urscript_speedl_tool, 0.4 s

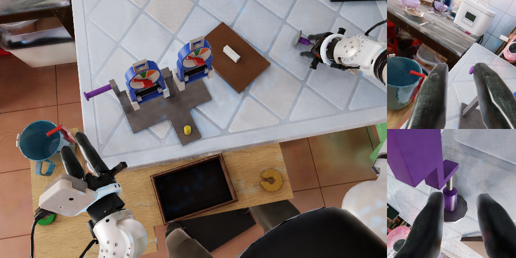R 271 641 366, -21 83 52, -34 43 -83, 29. L -191 468 94, -52 6 85, 77 -40 49, 23. Camera 680, 0 97 25, 100 0 0

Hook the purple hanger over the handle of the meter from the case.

speedl(in_tool([-0.001, -0.009, 0.023, 0.04, 0.00, -0.01]), a=5) # right
rq_move(175) # right
speedl(in_tool([0.000, 0.000, 0.000, 0.00, 0.00, 0.00]), a=5) # left
rq_move(181) # left
